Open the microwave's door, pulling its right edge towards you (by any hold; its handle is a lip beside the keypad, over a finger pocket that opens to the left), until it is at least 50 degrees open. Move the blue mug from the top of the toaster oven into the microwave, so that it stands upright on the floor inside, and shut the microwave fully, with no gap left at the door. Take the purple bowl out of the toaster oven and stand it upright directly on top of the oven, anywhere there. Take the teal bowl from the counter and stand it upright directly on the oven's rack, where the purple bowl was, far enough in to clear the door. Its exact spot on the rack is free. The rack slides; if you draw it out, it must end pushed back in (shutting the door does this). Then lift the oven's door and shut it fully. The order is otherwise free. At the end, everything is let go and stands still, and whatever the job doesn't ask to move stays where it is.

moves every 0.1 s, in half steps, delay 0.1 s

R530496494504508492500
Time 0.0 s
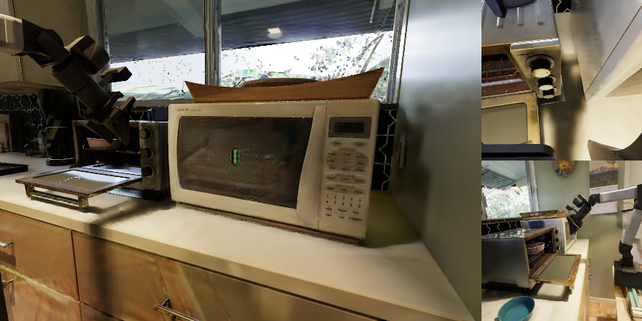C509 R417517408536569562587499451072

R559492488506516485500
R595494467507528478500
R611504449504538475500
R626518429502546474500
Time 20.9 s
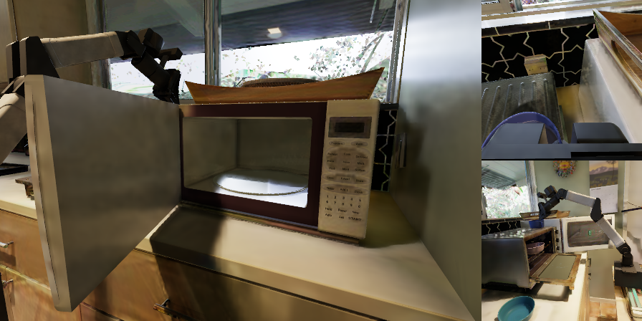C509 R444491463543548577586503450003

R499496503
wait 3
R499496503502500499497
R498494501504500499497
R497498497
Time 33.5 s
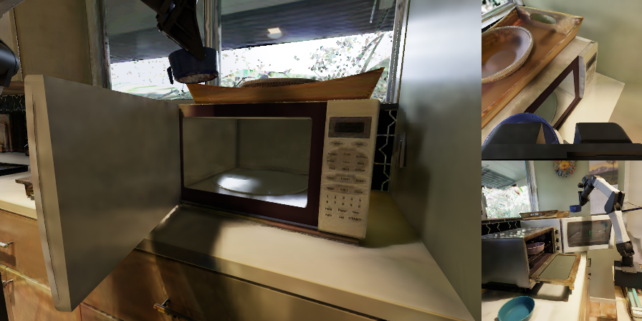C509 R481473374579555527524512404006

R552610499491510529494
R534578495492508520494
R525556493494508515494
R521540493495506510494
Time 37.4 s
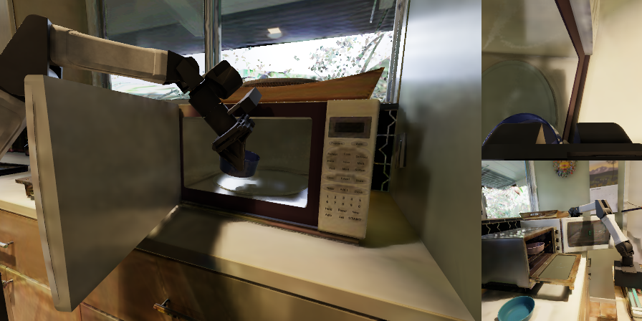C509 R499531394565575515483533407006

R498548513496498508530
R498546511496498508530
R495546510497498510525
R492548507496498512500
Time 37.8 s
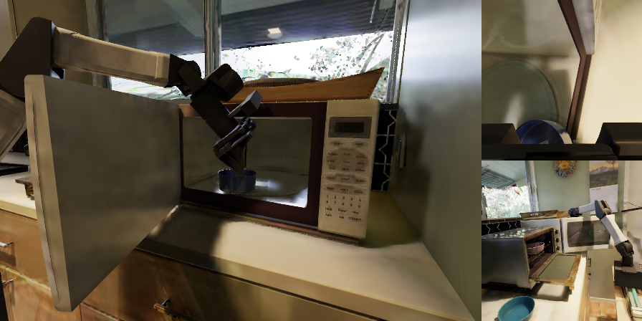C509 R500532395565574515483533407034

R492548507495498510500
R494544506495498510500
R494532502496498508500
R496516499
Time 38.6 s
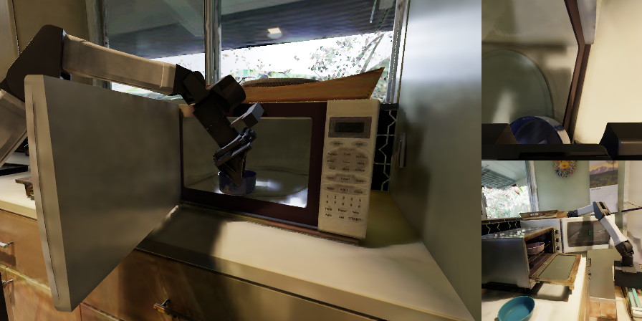C509 R498539396560579514482530406035

R486478515515498507500
R491474518518500504500
R494472519518500504500
R498470526522500503500
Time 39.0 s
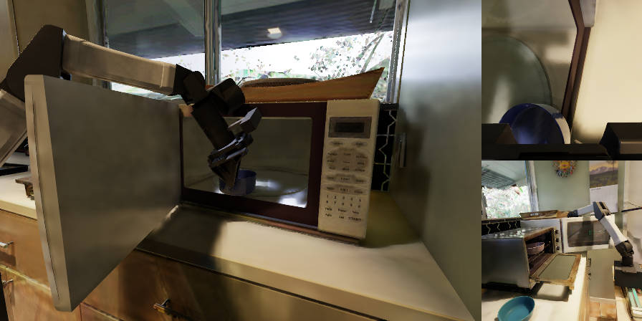C509 R494540397554582517481532407035

R498468530524502502500
R504464535528502501500
R507464538527504499500
R511462543531502498500
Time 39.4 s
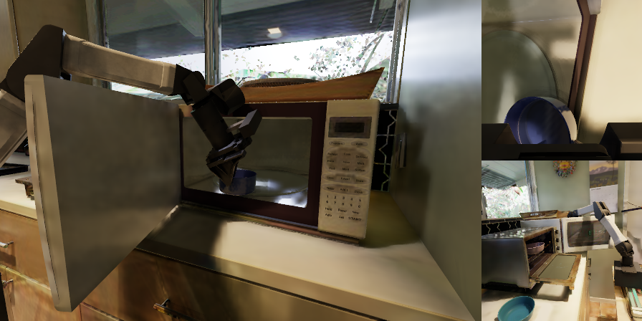C509 R492540401551583523478539411035

R514460548532504495500
R515466543528502497500
R510476535523502498500
R507480527518500498500
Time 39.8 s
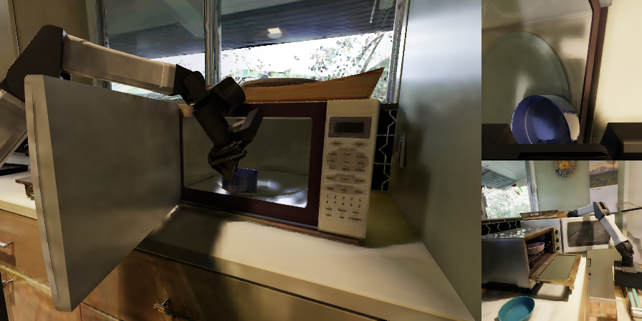C509 R493538405551580530476547415035

R509482520513500495500
R505484515509500497500
R505488513508500497500
R504488511508498497500
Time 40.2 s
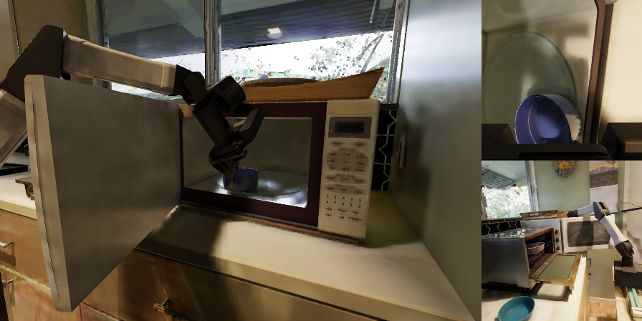C509 R493537407552579533475551418035

R504488511508498497500
R503490509506498498500
R502492506
R501494504
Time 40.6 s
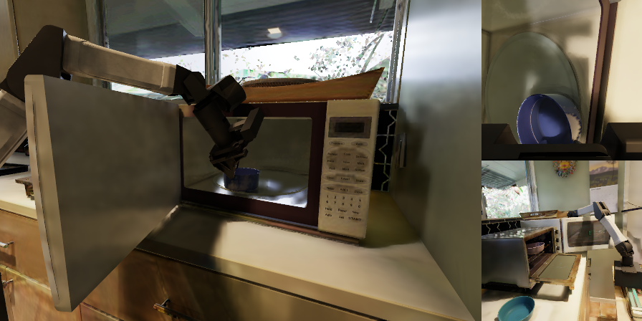C509 R494536408552578535476553419035

R503494503
R503494501
R503494501
R503494501
R503494501
R503494501
R503494501
R503494501
R503494501
R503496501
R503496501
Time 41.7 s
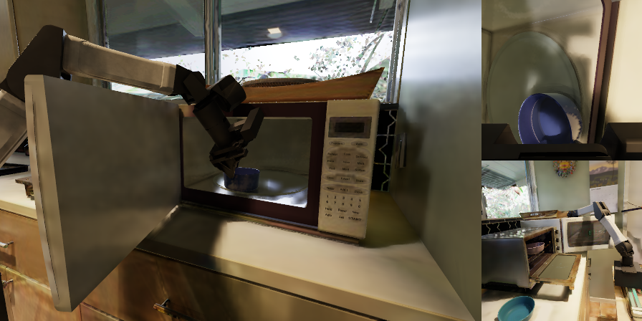C509 R494535408552578536476554419035

hold
hold
hold
hold
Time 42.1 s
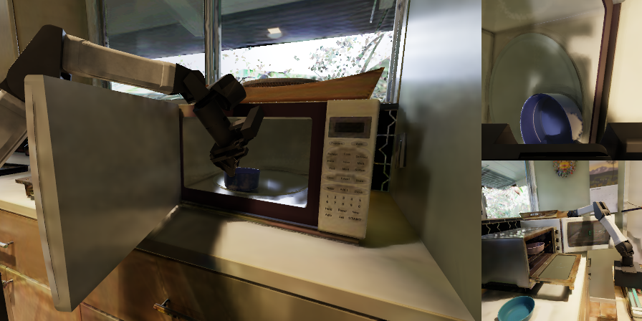C509 R494535408552577537476554419035

hold
R488492483
R476482466499498503500
R467468446496496501500
R456446435494494500500
R461412418487490486500
R470392413479484471500
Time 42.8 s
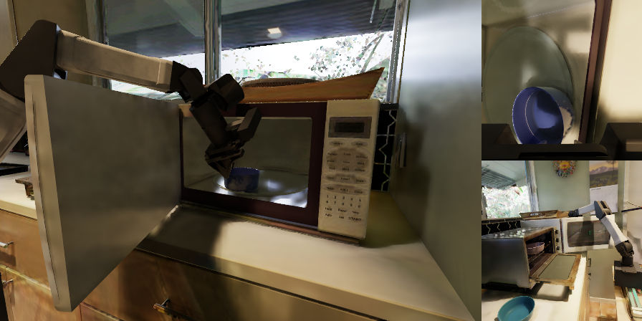C509 R490535406548580536476552418035

R465376404466474457494
R459372394455470448494
R448368385444470443493
R442366376439474441500
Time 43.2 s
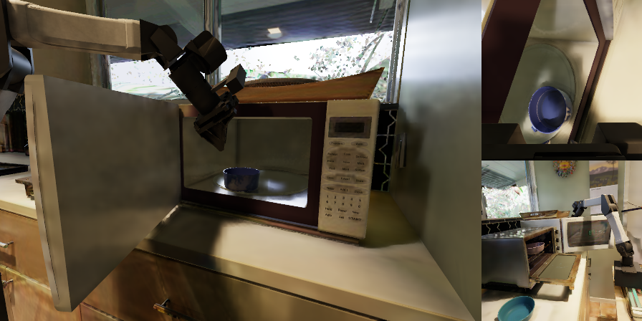C509 R486514395561571535499545411027

R427374373439488445493
R413384371441498451495
R395404373448512459493
R378420379454520465500
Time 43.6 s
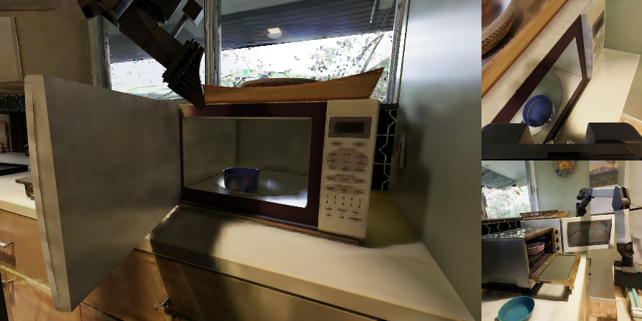C509 R476492379578557526517521404018

R359448386462524475492
R353464388468528481500
R353496392476526487494
R357518399482524491500
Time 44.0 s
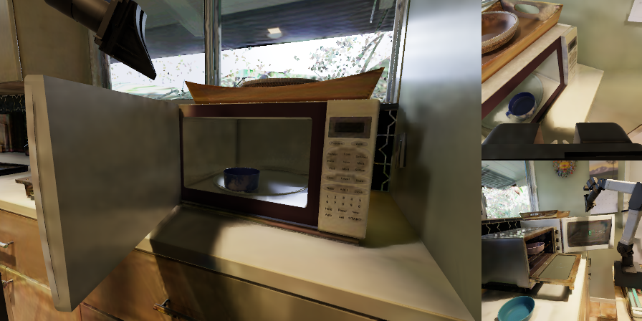C509 R454480366587547512512504401007

R380546417489516493492
R409558438496510493500
R457574460498506494500
R497580478499502496500
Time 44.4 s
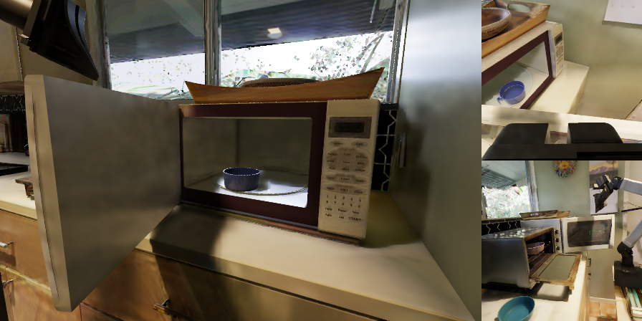C509 R435484356590542508509501400000

R512590473491506505500
R510600463486508515500
R523566475489498510500
R540528493494488500500
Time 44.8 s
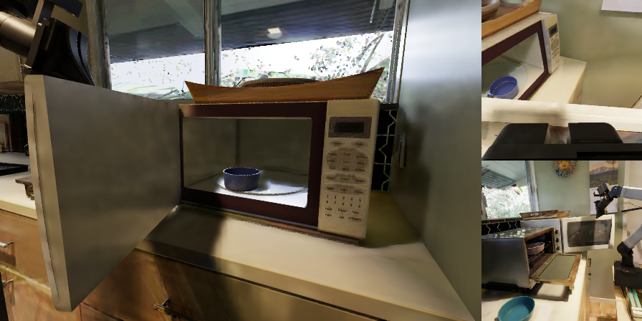C509 R438495353590543505505500400000

R555512506493478498500
R560522509491470503500
R577524509489464504500
R587518508491460503500
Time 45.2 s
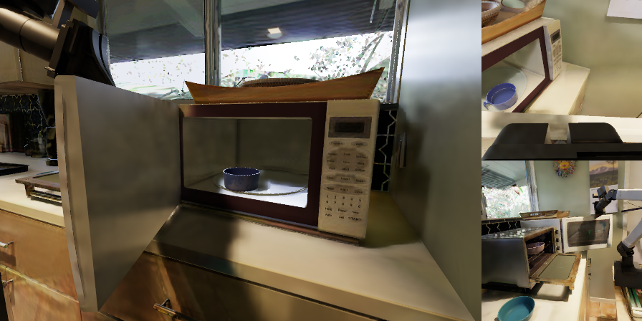C509 R449496353591540510511500401000

R595512512491460503500
R598508515492462501500
R599506523494462500500
R598508527494462502500
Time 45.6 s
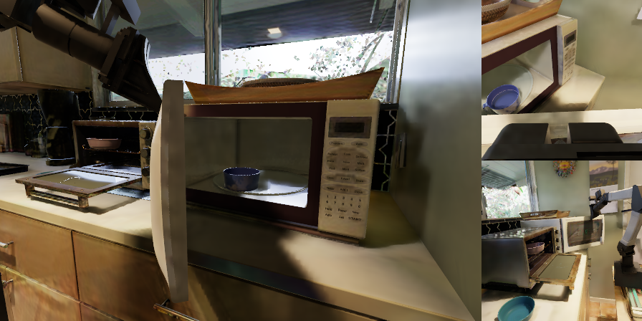C509 R468498355587543524528499404000

R595506537494462502500
R593504544494464502500
R588504552496464501500
R583506558496466501500
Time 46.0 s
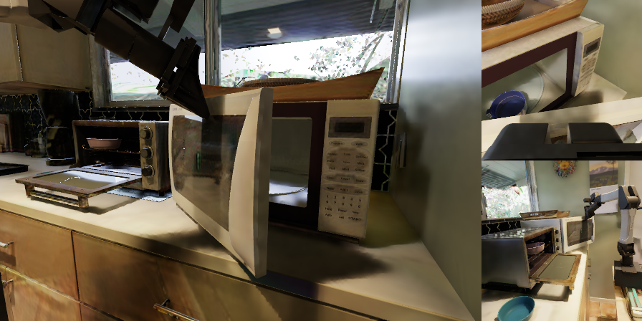C509 R484499361581545538543499410000

R572506562496468501500
R567506566496470499500
R552504558496474499500
R540502550496478499500
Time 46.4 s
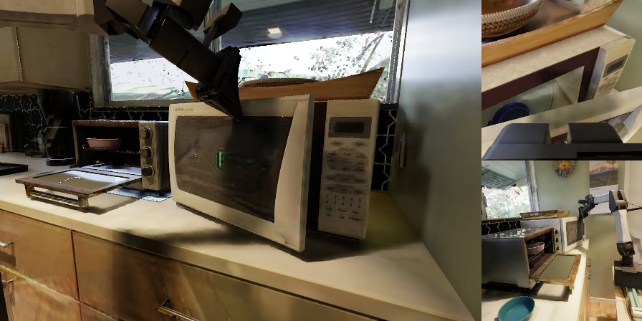C509 R501500372573546551558499418000

R527502535497484499500
R521498529497486497500
R515502525497488499500
R513502525496488499500
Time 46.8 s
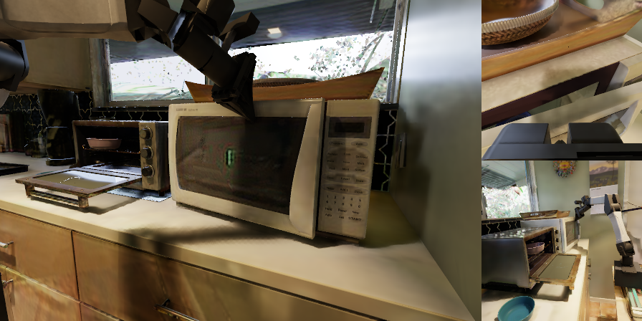C509 R506500379569546557564499423000

R516504528497488499500
R521502535499486496500
R524500540499488492500
R527500541499488490500
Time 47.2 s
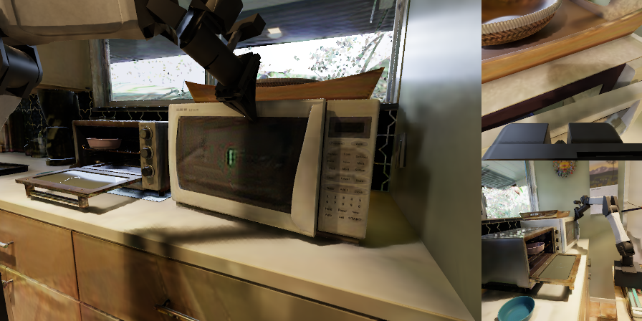C509 R507500380565549558566501425000

R521500531499492490500
R508500512498494494500
hold
hold
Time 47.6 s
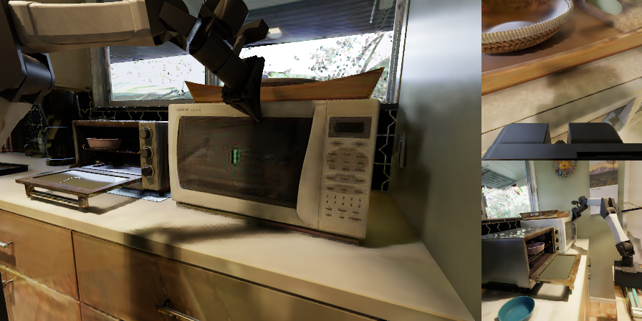C509 R510500386564546562570499428000

hold
hold
hold
hold
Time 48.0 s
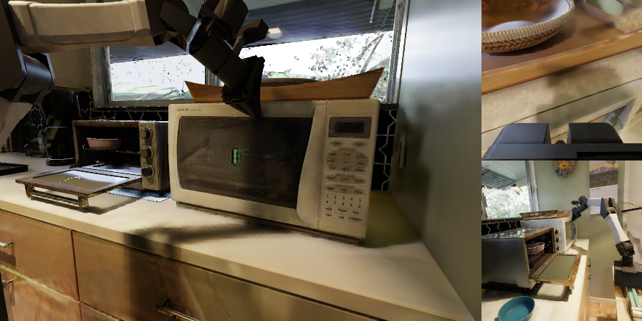C509 R510500386564546562570498429000

R483492487498498501500
R464484476498496501500
R426482481494486502514
R390478483491478503506
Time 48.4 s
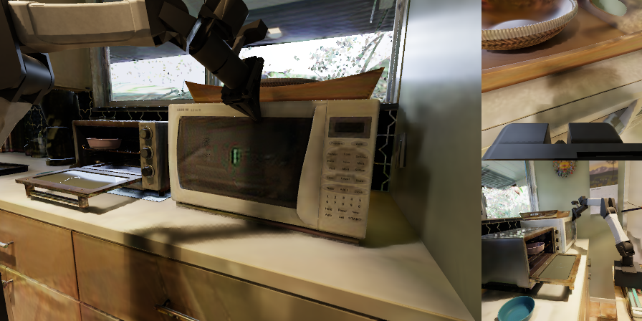C509 R509501386562547563572497431000

R360466498489470499506
R345462516490462495500
R338474533492458494509
R334490551492454496506
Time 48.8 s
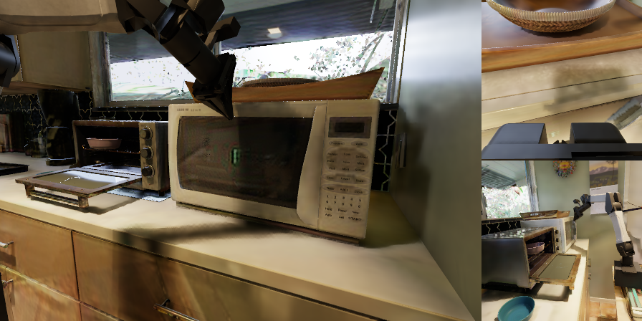C509 R494499385553550568580496440003

R333506556492452501506
R334514553492452501500
R338512552495452498506
R337512550498452494505
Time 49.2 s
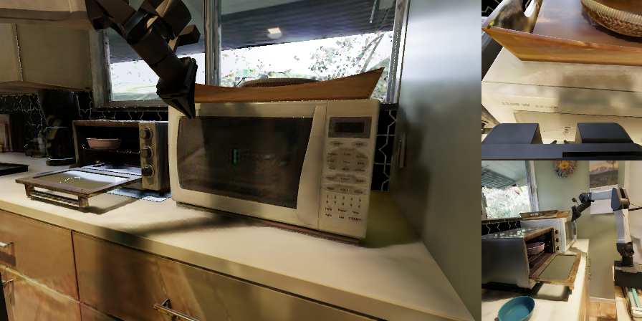C509 R470499396534552578593494464009

R337510550500452494506
R339512549500452494500
R343512548503452490506
R347514547505452490500
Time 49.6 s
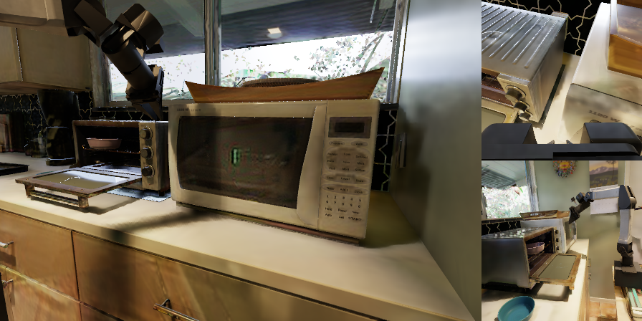C509 R442501409510551585599490495015

R346516545506452487506
R348516544506450487500
R347518542508450487506
R351518541510450486500
